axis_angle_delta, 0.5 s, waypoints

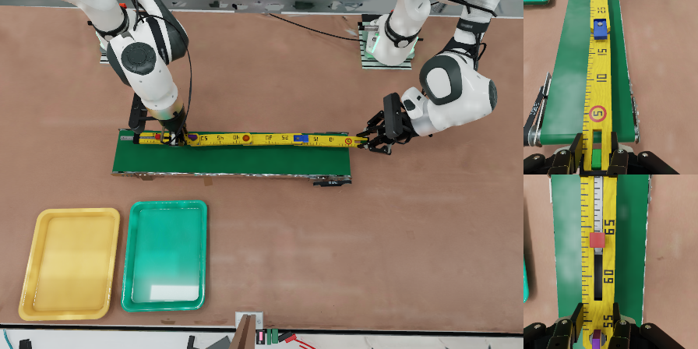R 459 -214 166, 3 2 -100, -100 1 -3, 34. L 452 336 146, -4 -60 -80, -100 3 3, 34. Camera 865 19 1036, -32 1 -95, -1 100 1

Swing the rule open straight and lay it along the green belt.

right position: 0.6 -2.5 -5.3; rotation: 0.83 0.54 0.14 3.1; gripper: 0.0
left position: 1.7 -0.2 -3.4; rotation: 0.89 -0.39 0.24 4.2; gripper: 0.0
